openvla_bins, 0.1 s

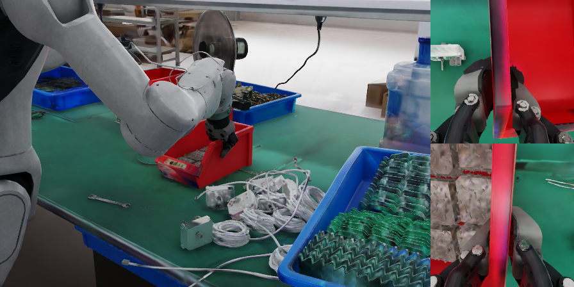R 27 22 1292, 15 69 71, 81 33 -49, 6. L -302 -200 1642, 54 53 65, 73 9 -67, 8. Camera 525, 0 -94 -33

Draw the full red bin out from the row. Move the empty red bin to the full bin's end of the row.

126 129 125 128 128 128 0 128 117 123 128 128 128 0
